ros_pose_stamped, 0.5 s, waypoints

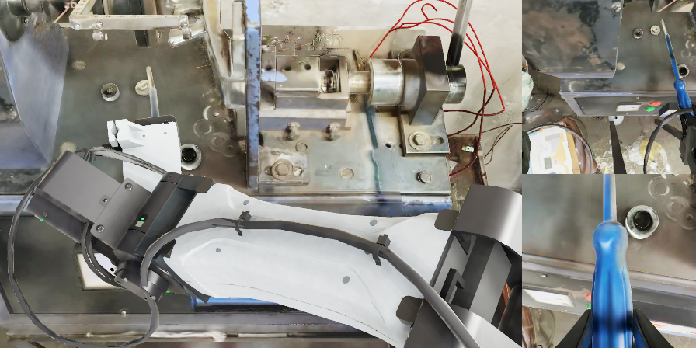R 266 109 393, 56 8 -82, 18 -98 2, 25. L 276 277 629, 46 1 -89, 2 -100 0, 98. Camera 3 17 1019, 43 -2 -90, 0 -100 2
right_pose: {position: {x: 0.2661, y: 0.1090, z: 0.3931}, orientation: {x: -0.951, y: -0.088, z: -0.296, w: 0.015}}
right_gripper: {position: 0.0245}
left_pose: {position: {x: 0.2757, y: 0.2766, z: 0.6294}, orientation: {x: -0.972, y: -0.007, z: -0.234, w: 0.003}}
left_gripper: {position: 0.0982}

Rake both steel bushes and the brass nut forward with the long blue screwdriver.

right_pose: {position: {x: 0.2860, y: 0.1238, z: 0.3895}, orientation: {x: -0.952, y: -0.094, z: -0.289, w: 0.027}}
right_gripper: {position: 0.0000}
